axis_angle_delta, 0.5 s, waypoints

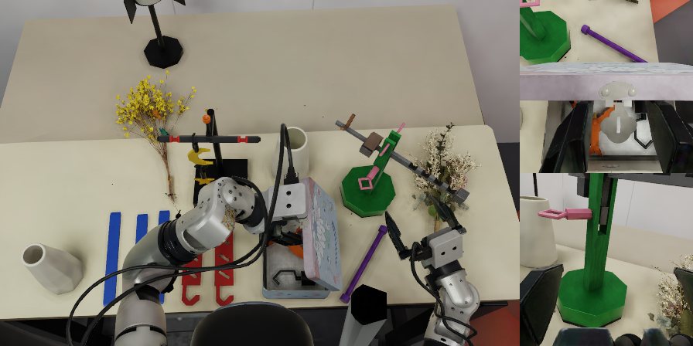R 294 -287 113, 96 29 0, 29 -95 14, 82. L 249 -79 158, -5 -73 -68, -100 5 1, 36. Camera -9 -3 864, 46 -2 -89, -5 -100 -1

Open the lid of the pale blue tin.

right position: 0.0 0.0 0.0
left position: -0.1 -5.3 2.1; rotation: -1.00 0.04 0.03 12.2; gripper: 3.6
